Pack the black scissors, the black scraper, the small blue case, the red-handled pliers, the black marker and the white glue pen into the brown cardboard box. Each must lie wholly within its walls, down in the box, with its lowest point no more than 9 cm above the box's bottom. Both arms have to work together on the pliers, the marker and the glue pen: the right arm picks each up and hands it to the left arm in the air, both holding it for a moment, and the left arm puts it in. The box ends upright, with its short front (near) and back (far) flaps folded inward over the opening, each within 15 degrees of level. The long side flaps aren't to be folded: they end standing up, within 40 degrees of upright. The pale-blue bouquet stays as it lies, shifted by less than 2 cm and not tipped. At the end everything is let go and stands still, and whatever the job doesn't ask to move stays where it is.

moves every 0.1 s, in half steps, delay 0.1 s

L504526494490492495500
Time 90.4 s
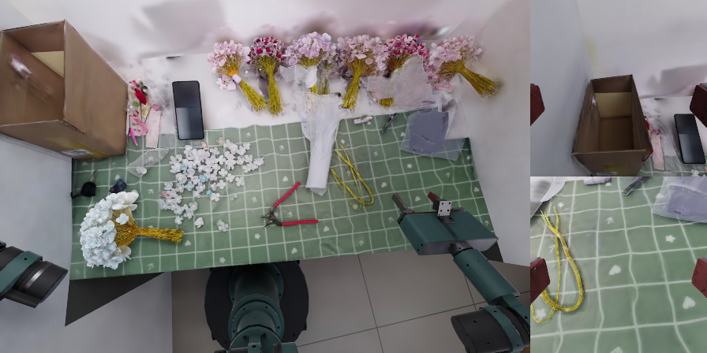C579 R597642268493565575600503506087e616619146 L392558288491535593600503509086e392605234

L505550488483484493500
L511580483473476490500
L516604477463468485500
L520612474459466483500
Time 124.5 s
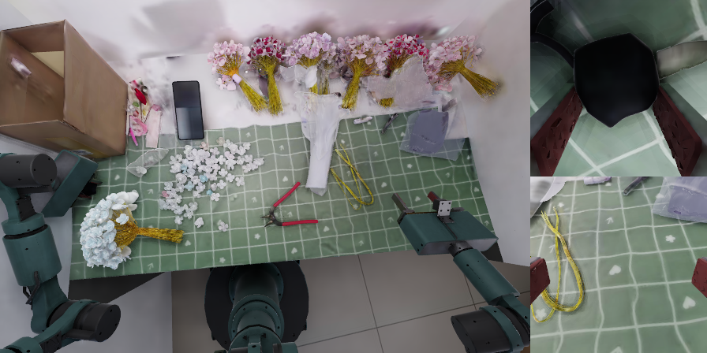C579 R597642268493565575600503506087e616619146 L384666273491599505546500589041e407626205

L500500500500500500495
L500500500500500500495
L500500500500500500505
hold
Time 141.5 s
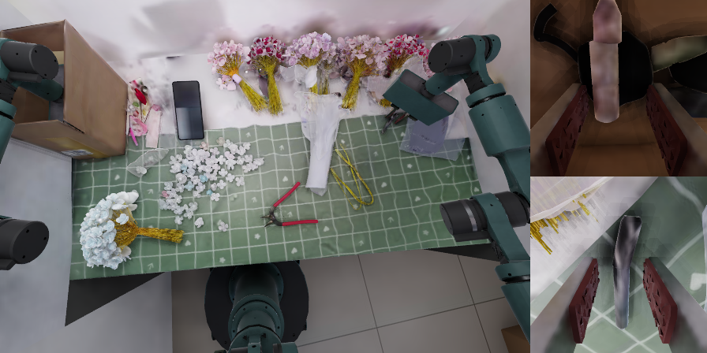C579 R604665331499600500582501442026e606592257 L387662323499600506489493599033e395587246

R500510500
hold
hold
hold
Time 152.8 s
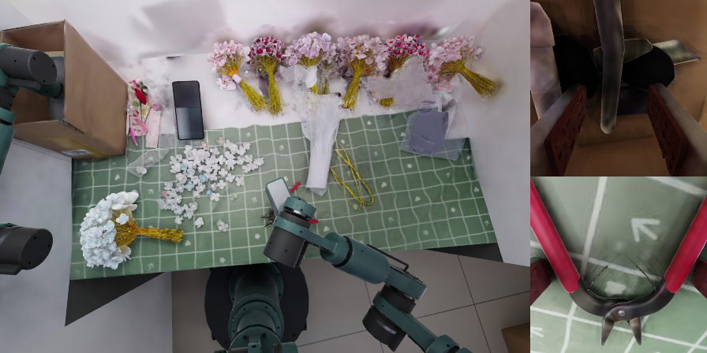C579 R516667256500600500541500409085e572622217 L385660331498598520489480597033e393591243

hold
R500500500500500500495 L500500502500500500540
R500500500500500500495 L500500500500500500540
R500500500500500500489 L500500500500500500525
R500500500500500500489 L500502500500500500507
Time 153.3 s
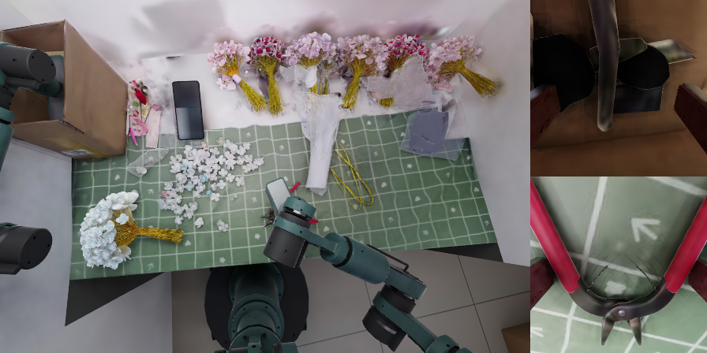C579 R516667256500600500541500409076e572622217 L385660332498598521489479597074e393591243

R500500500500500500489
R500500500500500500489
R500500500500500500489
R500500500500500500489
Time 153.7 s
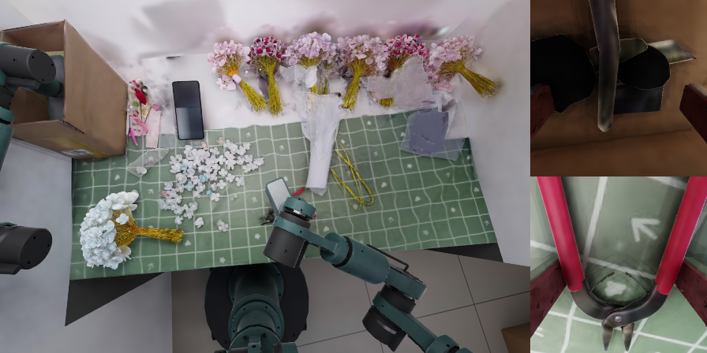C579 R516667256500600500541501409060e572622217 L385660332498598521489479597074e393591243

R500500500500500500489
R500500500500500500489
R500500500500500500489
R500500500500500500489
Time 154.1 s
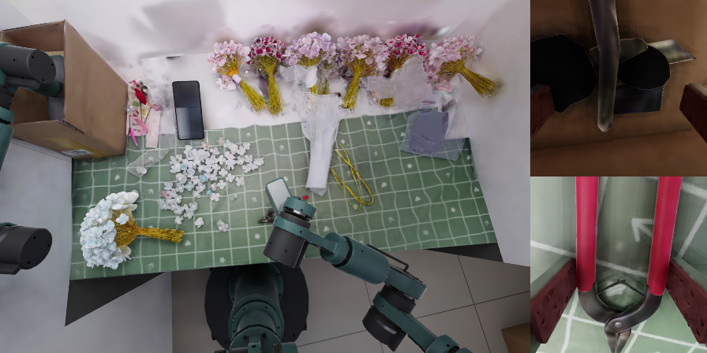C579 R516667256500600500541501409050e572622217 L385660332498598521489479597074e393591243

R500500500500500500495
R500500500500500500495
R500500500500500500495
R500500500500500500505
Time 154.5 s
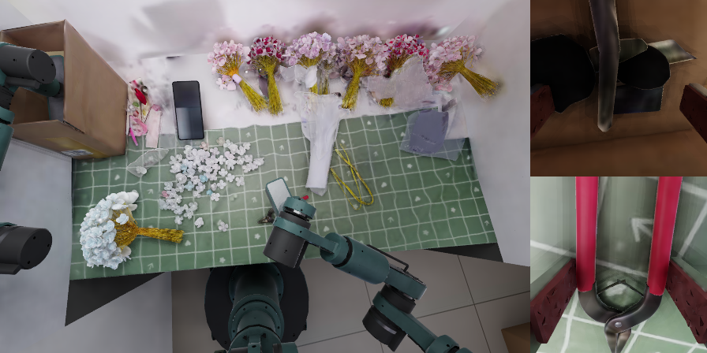C579 R516667256500600500541501409050e572622217 L385660332498598521489479597074e393591243

R500480500 L502482500
R500460500 L504464498
R501448516500502500500 L506440496
R504444530498506502500 L508424497
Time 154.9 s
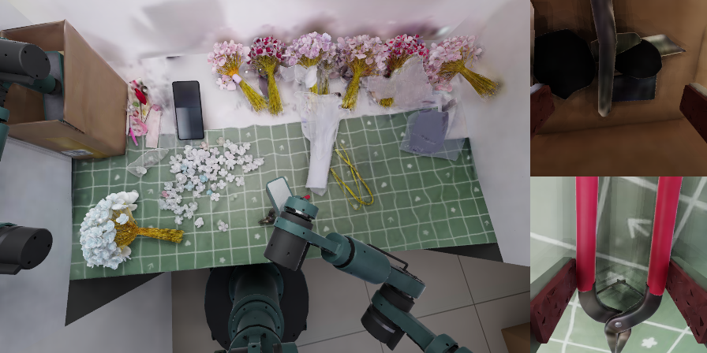C579 R517660257500600500541500409050e569620220 L387653331498598520489480597074e393590244

R494434550496522506500 L508414497
R487424567493538509500 L506408495
R474426574489554513500 L503406492
R466436575485568515500 L499406490
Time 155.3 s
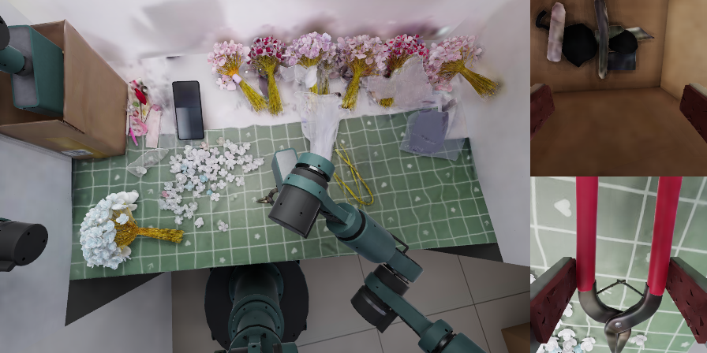C579 R514645271493600495513496401050e563611230 L388633330498598520489480597074e393586246

R462436571479572512500 L497404490
R460436567475572512500e458428551 L497404488
R459438557471572512500e466428547 L507406485500502498500
R462442549465572511500 L515410483498502496500
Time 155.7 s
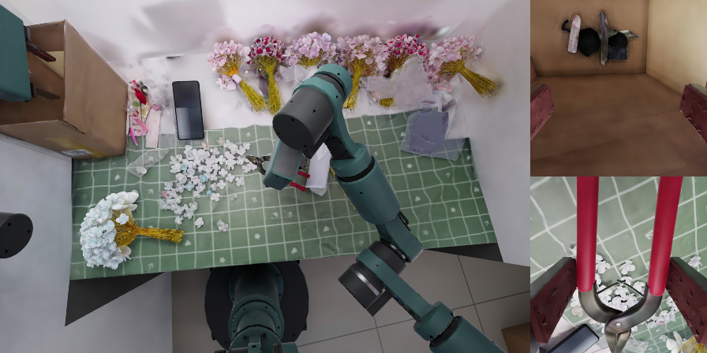C579 R506632285478596484459476412050e556597241 L388613327498598520489480597074e394579249

R465444541461568511500 L536420479497504490500
R467448533459566511500 L556428476497506484500
R468452525455564510500 L574448476496508480500
R468456522453564510500 L584466475496508476500
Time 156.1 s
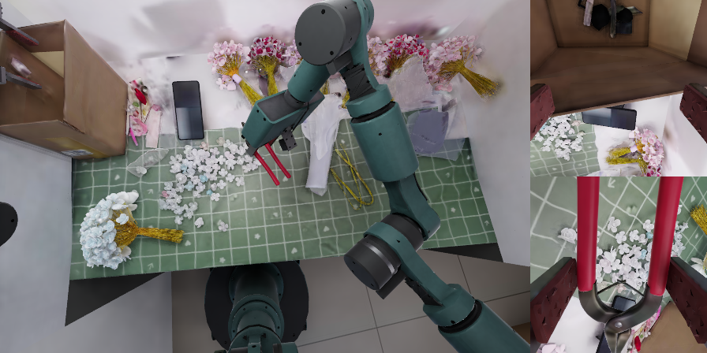C579 R498621292458586470426449457050e557586250 L399598322510598517491484598074e398573251

R472460518451562510500 L590474473496508474500
R475464512447558510500 L590478473494510473500
R473464512447558512500 L590474475494510471500
R473462512447558512500 L588470475494510471500
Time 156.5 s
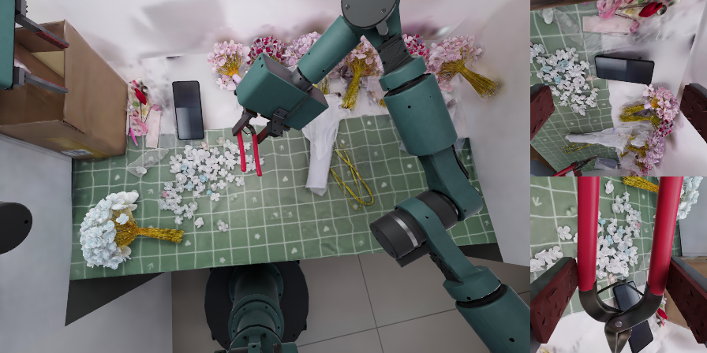C579 R491612295436568465424438518050e567585255 L419592316531594512495489599074e406571252

R471464510447558512500 L586464473492512471500
R471464508449560512500 L586460473492512469500
R471466508449560512500 L584456475495510467500
R471466510447558512500 L580454474493510467500
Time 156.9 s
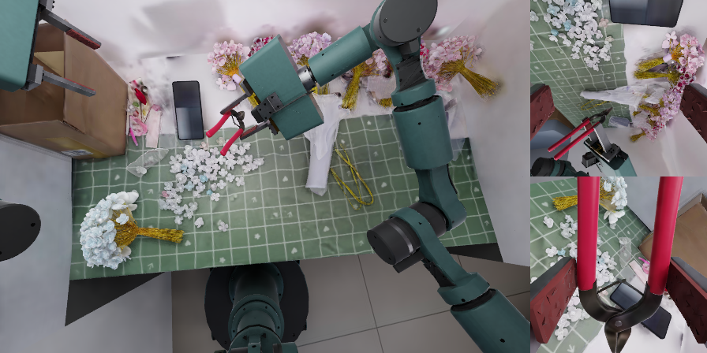C579 R485603298416549476451452573050e568595250 L438584310553585503501495600074e413568252

R473466508449558512500 L578452474493512465500
R473464508449560512500e483554442 L578448474493512465500e516492499
R473468508455552510500e478540446 L574458476494512469500e514500497
R477476506463544509500 L570468480496510474500
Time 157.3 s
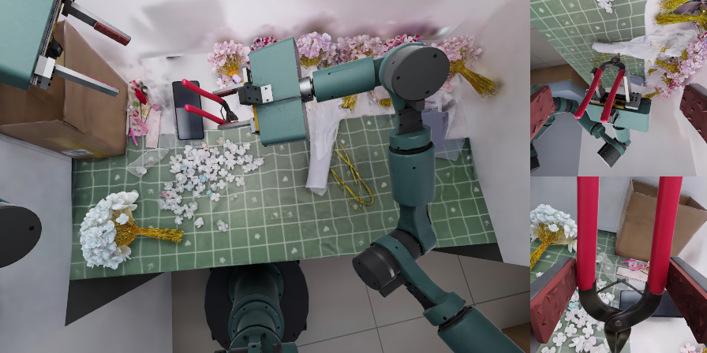C579 R479596300407537499493485599050e564605240 L454574304572569494509499600074e419567251

R484482505473532506500 L563494485495506484500
R490488501482520505500 L557518489499504492500
R496494502492510503500 L547528492e517534487
L541532493e511534489
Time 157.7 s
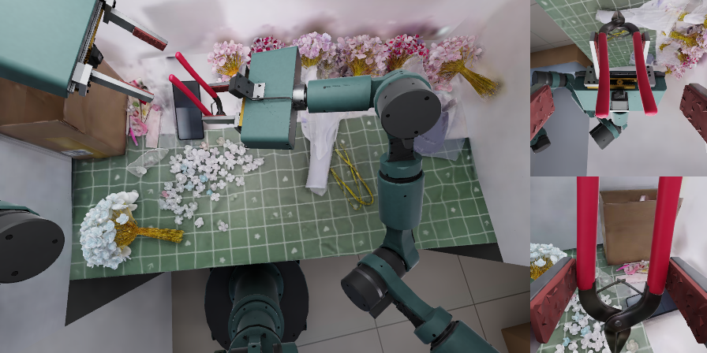C579 R477593301407534511511500599050e560608233 L467575302578562490513500599074e425570249

L541534495
L541534495
L533526495
L526522496
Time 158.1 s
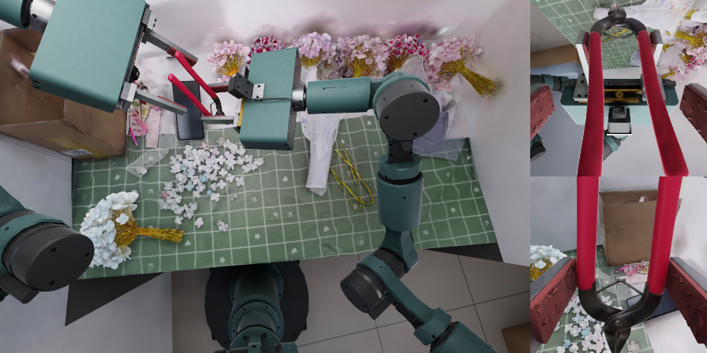C579 R477593301407534511511500599050e560609233 L475581300578562490513500599074e428575246

L514512499
hold
hold
hold
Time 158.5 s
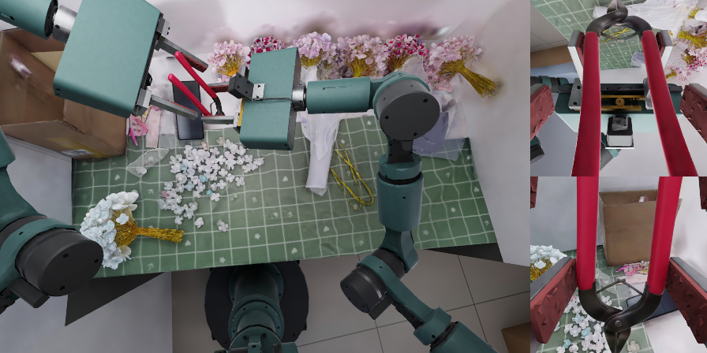C579 R477593301406534511511500599050e560609233 L477583300578562490513500599074e430576246

L500500502500500500495
L500500504500500500495
L500498506500500500489
L502500506500500500489
L502500504500500500489
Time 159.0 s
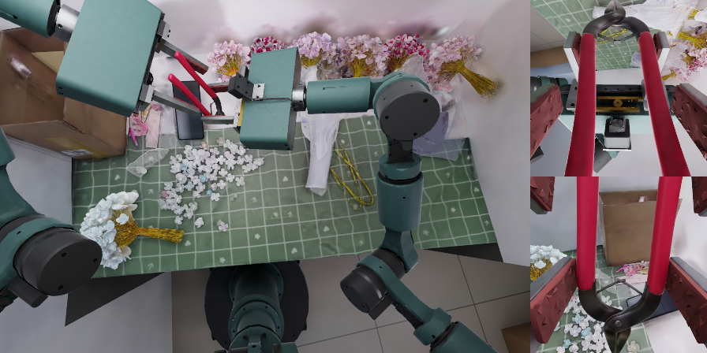C579 R477593301406534511511500599050e560609233 L477583301578562490513501599060e429576246

L500500502500500500489
L500500502500500500489
L500500500500500500489
L500498500500500500489
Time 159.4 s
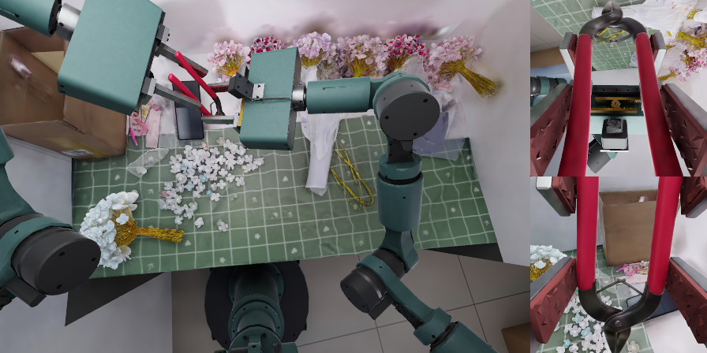C579 R477593301407534511511499599050e560609233 L477583301578562490513501599046e429575246

L500500500500500500489
L500500500500500500495
L500500500500500500495
L500500500500500500495
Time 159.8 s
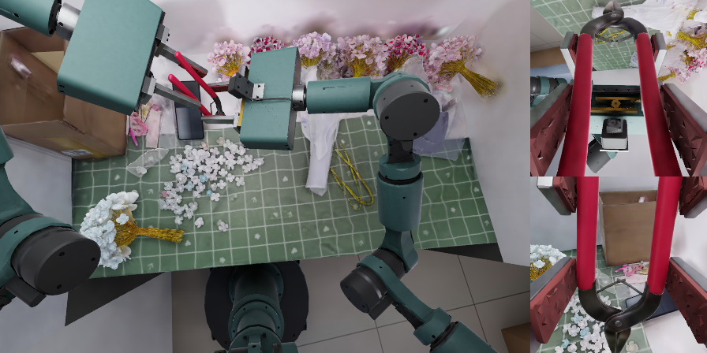C579 R477593301407534511511499599050e560609233 L477583301578562490513501599046e429575246

L500500500500500500505
R500500498498500500524
R500500500498500500524
R500500500502500498511
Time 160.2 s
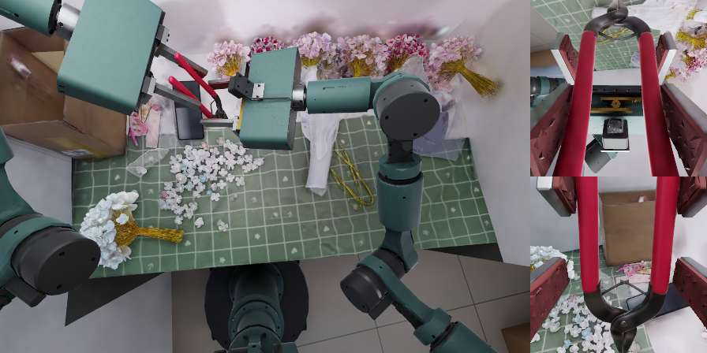C579 R477593301406534511511500599074e560609233 L477583301578562490513501599045e429575246

hold
hold
hold
R520492498
R543486495
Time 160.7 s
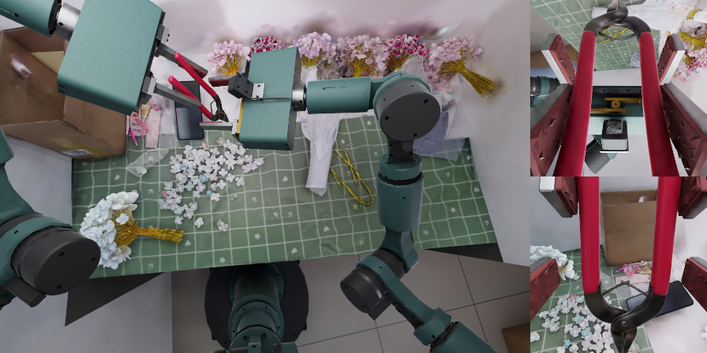C579 R478592300407534510511499599074e561609234 L477583301578562490513501599045e429575246

R569478494 L478486502500498502500
R589472491 L455474504
R601478490 L423480506507494519500
R605484490 L397490508509488533500
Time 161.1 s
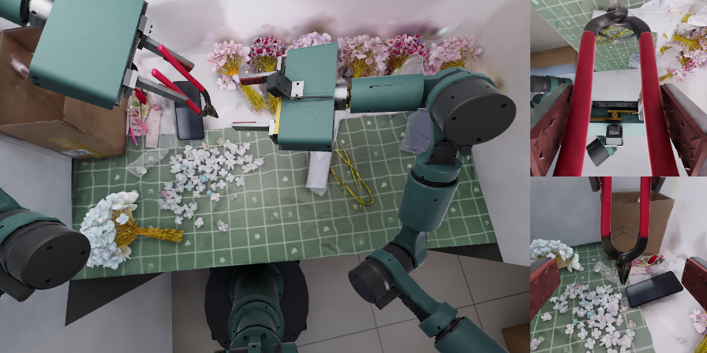C579 R496587298407534511511499599074e567611235 L468580302574567493510499599045e425573248

R607492493e535510509 L387504511513484541500
R607498493e538510507 L381514512514482549500e451506510
R599500494 L380508518514482547500e443498511
R593500493 L382500525513482543500
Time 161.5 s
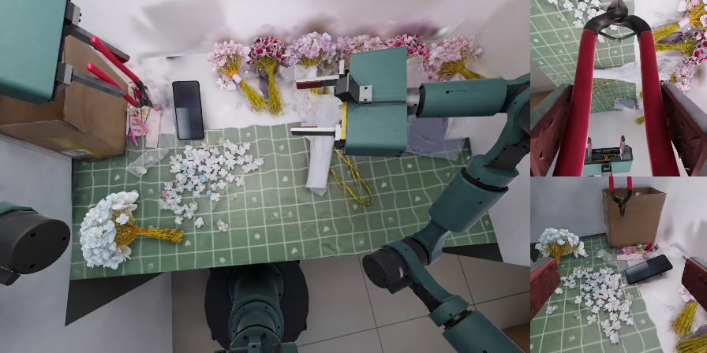C579 R519586296407534510511500599074e576613237 L442581306547588509499490600045e415571251

R569498496 L383488529513484541500
R546500498 L385478533511486539500
R522500498 L388472539509486535500
R506500500 L390466543509486533500
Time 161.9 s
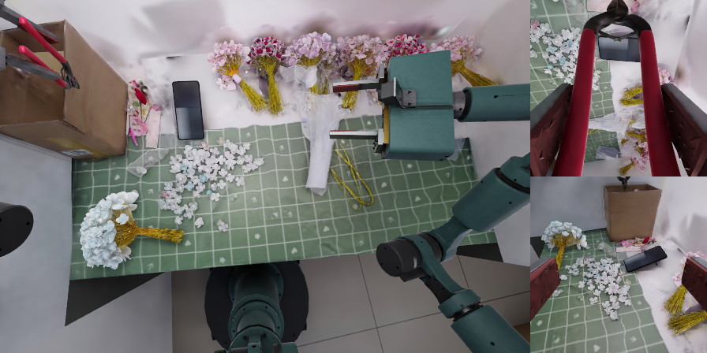C579 R530586296407534511512499599074e582614239 L417578313518596520493481598045e403567253

L396488544508488529500
L404512544506490525500
L427556538503494516500
L447590530499496510500
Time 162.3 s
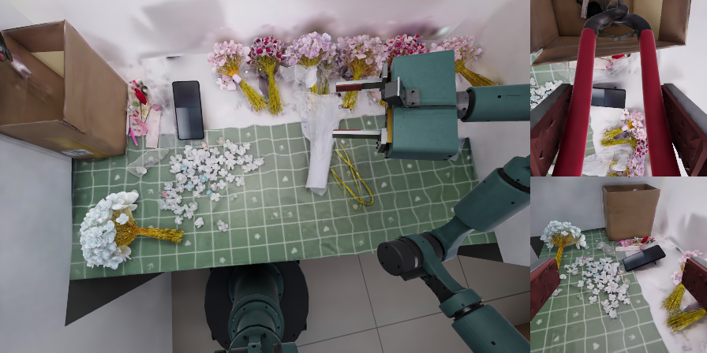C579 R530586296407534511511499599074e583614239 L398580322499597526490474596045e393565253

L464610523496498504500
L476614518
L481618516494500500500
L481618516494500500500
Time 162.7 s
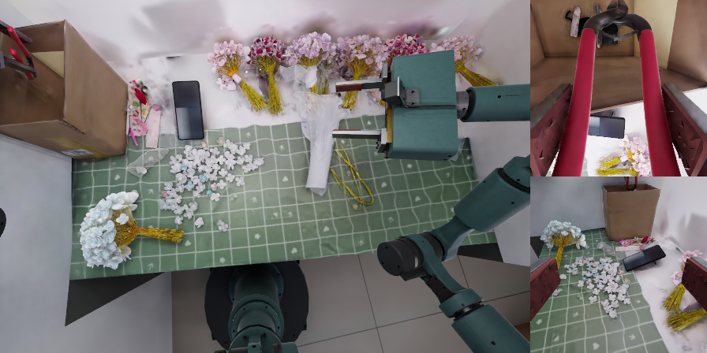C579 R530586296407534511511499599074e583614239 L392605327498597522490477597045e390575250

L483616515
L487618513496500500500
L491612509e511536487
L496602506e515536485
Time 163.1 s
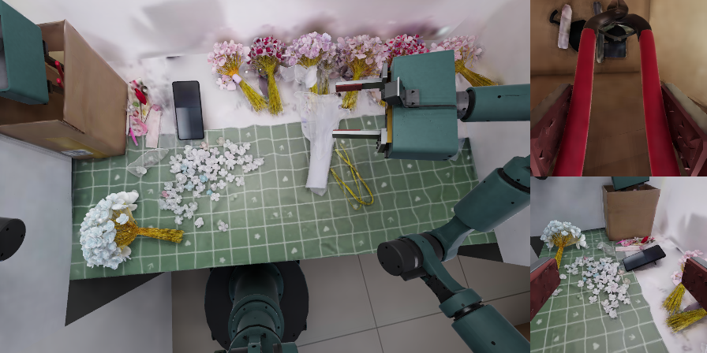C579 R530586296407534511511499599074e583614239 L388630330498598520489480597045e389584247

L500574506
L502550506
L500528506
L500518504
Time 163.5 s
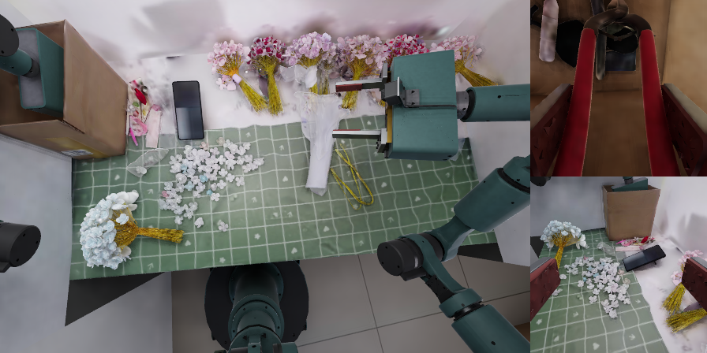C579 R530586296407534511511499599074e583614239 L388642331498598520489480597045e391588245

L500508502
hold
hold
hold
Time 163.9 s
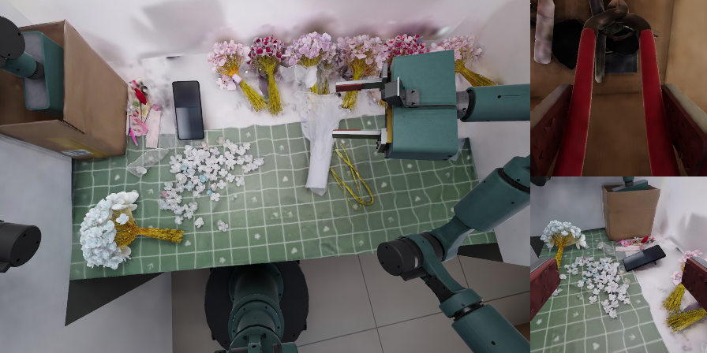C579 R530586296407534511511499599074e583614239 L388643332498598520489480597045e391588245

L500500500500500500523
L500500500500500500523
L498500500500500500510
hold
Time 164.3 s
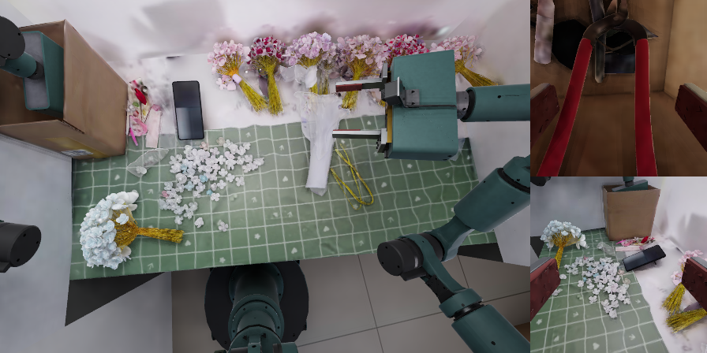C579 R530586296407534511511499599074e583614239 L388643332498598520489480597068e391588245

hold
hold
L500478494
L501454490
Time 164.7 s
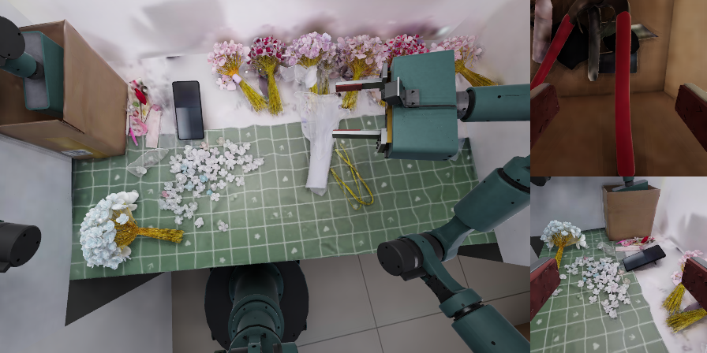C579 R530586296407534511511499599074e583614239 L389642331498598520490480597068e391587245

L501428484
L500408478500498502500
L498400474498498506500
L496396470495500508500
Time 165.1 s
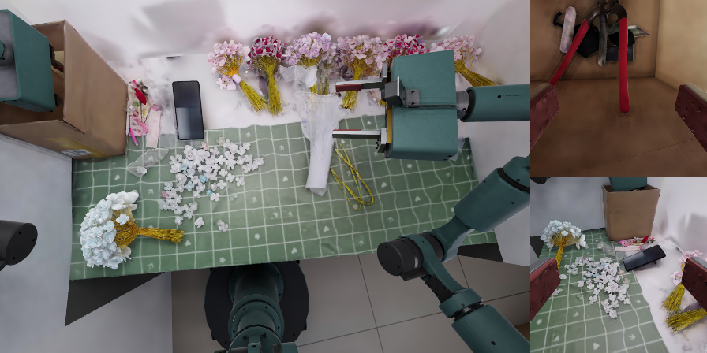C579 R530586296407534511511499599074e583614239 L389624326496598519489481598068e390584247

L494400471497498508500
L492410473497498508500
L494434479498500506500
L497454488498500504500
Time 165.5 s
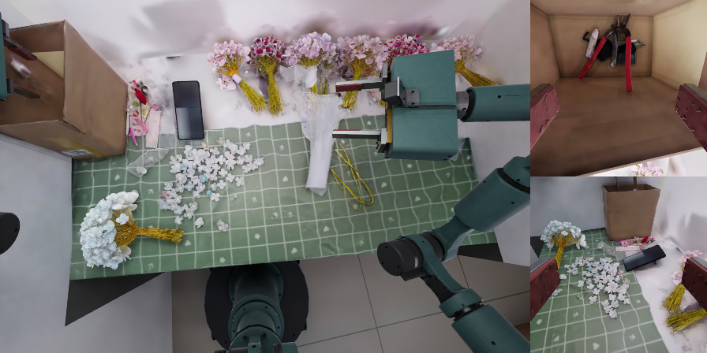C579 R530586296407534511511499599074e583614239 L387604321490598517490482598068e390578249

L498478494
L500494500
hold
hold
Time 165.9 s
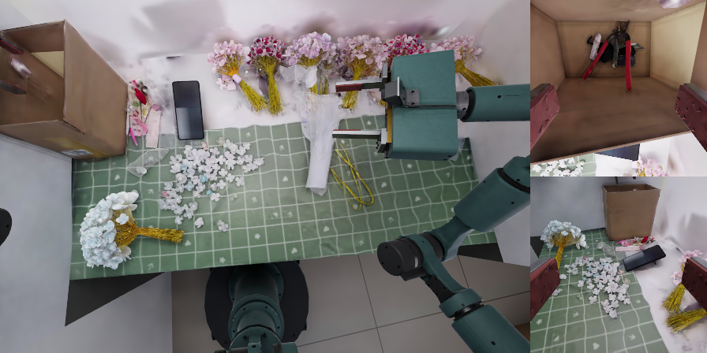C579 R530586296407534511511499599074e583614239 L387602320489598516490483598068e390577250

L504496474
L506492450
L508496430
L509496418
L507528438
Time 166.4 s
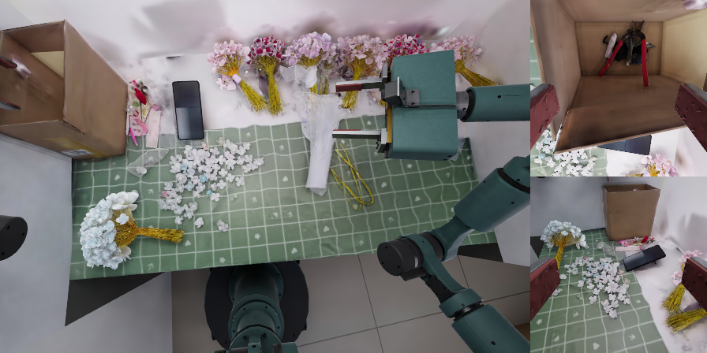C579 R530586296407534511511499599074e583614239 L389599306489598516490483598068e391584247

L503554464
L501560492
L499556512
L495534536
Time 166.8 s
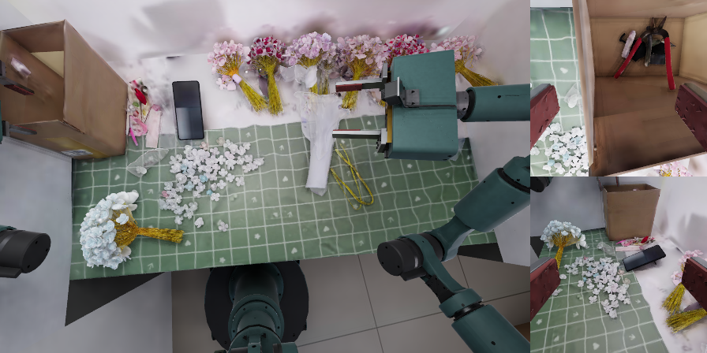C579 R530586296407534511511499599074e583614239 L389611303490598516490483598068e391591243

L491514555
L493516558
L494526552
L495530538
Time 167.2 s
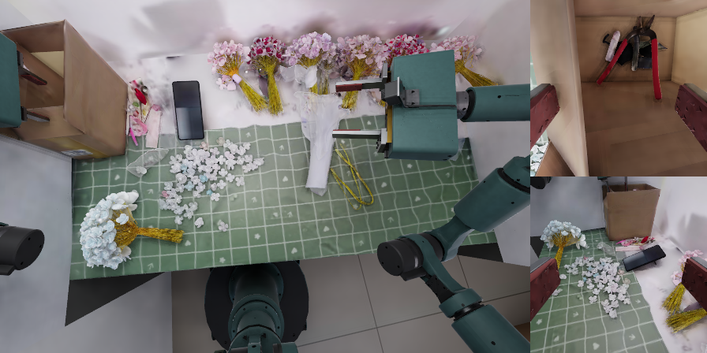C579 R530586296407534511511499599074e583614239 L387616315489598515489484598068e390589244

L498530526
L499528516
L499526510
L500514506
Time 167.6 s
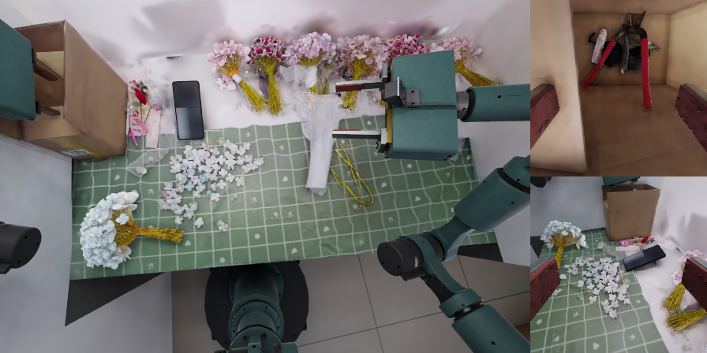C579 R530586296407534511511499599074e583614239 L387622319490598516489483598068e390588245

L500504500
hold
hold
L500476502
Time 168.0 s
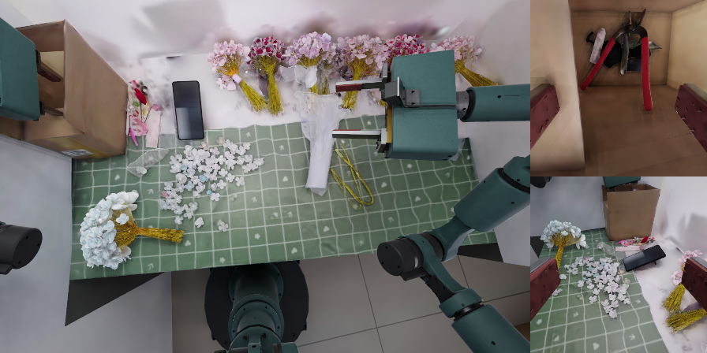C579 R530586296407534511511499599074e583614239 L387622319490598516489483598068e390587245

L500452504
L496432530514500501500
L494424552526500502500
L489442581536498505500
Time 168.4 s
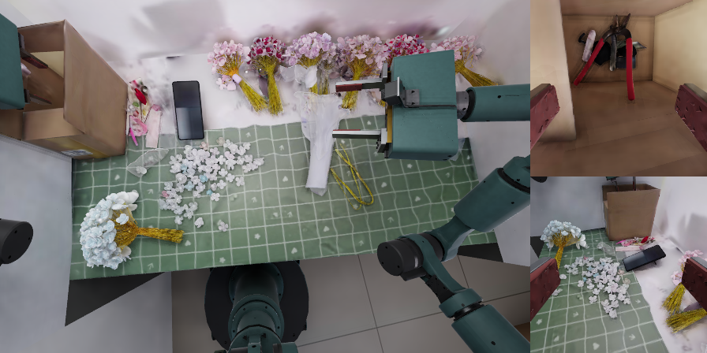C579 R530586296407534511511499599074e583614239 L387610325489596525490474596068e390583247

L487460605542498505500
L488480603532500503500
L488494599520500502500
L490518573510500501500
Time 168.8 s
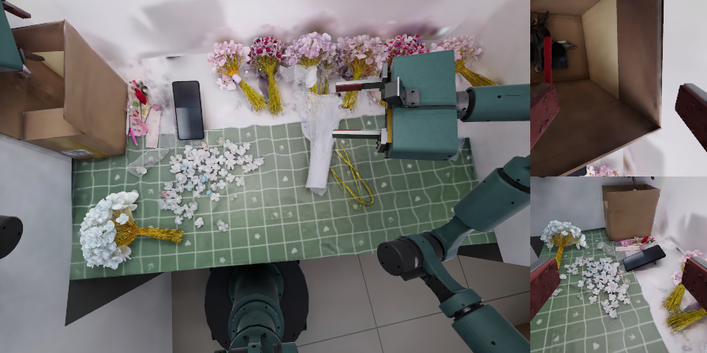C579 R530586296407534511511499599074e583614239 L384606348486587547490452587068e389579249

L494540548
L498556520
L502568500
L504544474494500500500
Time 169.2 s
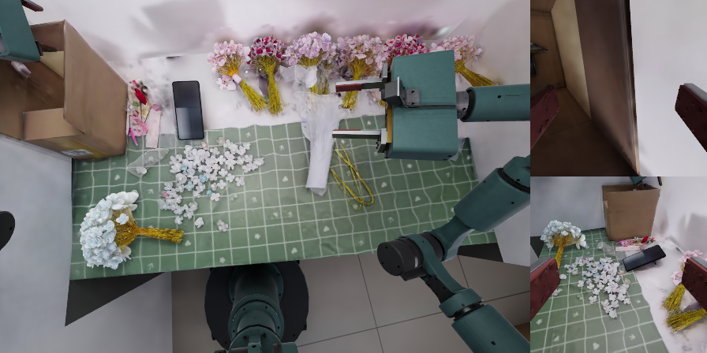C579 R530586296407534511511499599074e583614239 L383616354486586549490450586068e390578249

L504518450490500499500
L507508442486500499500
L507512438482500499500
L505522442476500498500
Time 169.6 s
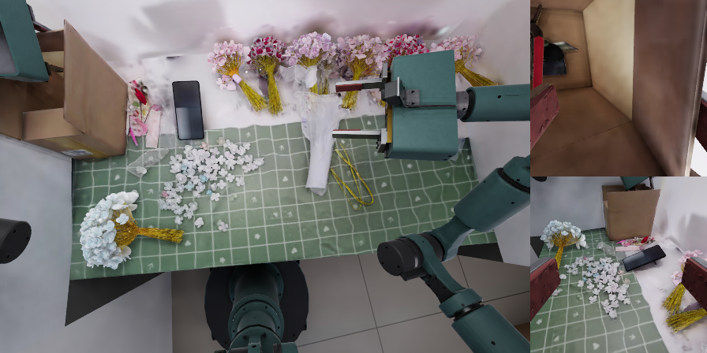C579 R530586296407534511511499599074e583614239 L385619342487591540490459591068e390583247

L504532446470500498500e515486507
L505530462474500496500e517478511
L506528478478500496500
L501488490488500499500
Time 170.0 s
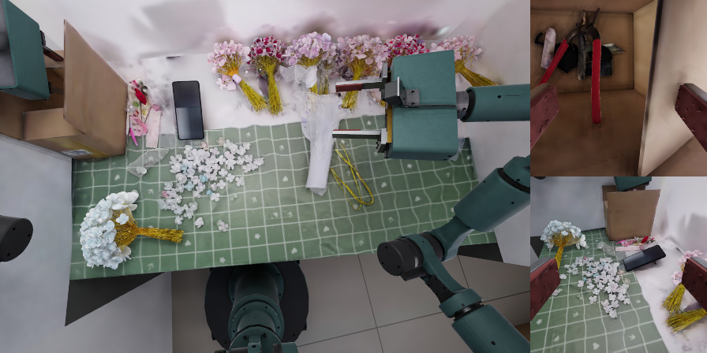C579 R530586296407534511511499599074e583614239 L385627333488597520489479597068e392581249

L500448500
L503416492504500500500
L503394482
L506402454512500501500
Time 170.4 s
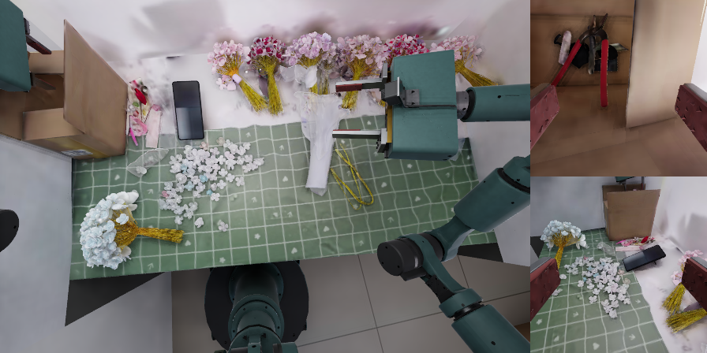C579 R530586296407534511511499599074e583614239 L386610330488597520490479597068e392578250

L508412428518500501500
L509444410516500501500
L509454408520500502500
L508472428516500501500
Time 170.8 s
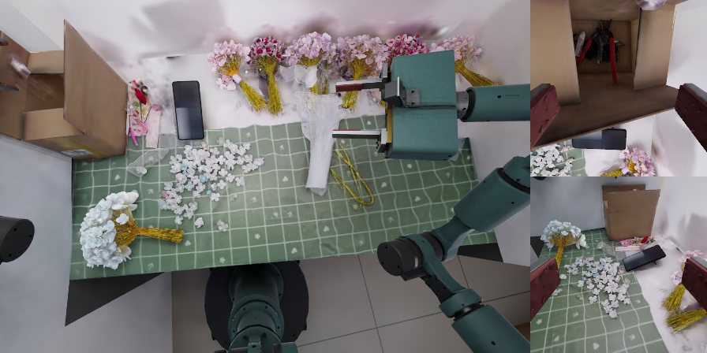C579 R530586296407534511511499599074e583614239 L388593313488593535490464593068e392585247

L506484452510500501500
L502492478
L500500496
L500500500
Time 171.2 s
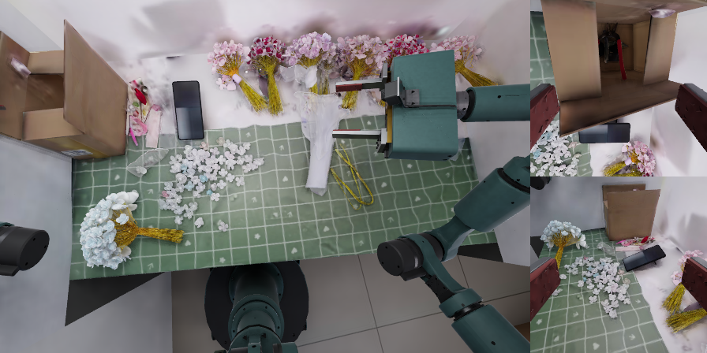C579 R530586296407534511511499599074e583614239 L388591307487591539490460591068e392590244

hold
hold
hold
hold
